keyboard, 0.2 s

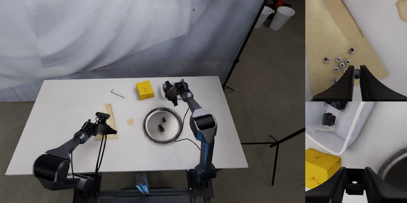R 97 903 614, -23 90 38, 35 44 -83, 24. L -280 944 396, 7 93 37, 97 3 -25, 7. Camera 1026, 0 85 53, 100 0 0

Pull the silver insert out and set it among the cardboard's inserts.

R> d12 f4 w21 i2 e2 l1 x24 L> a13 f5 w1 k4 q2 j1 x7
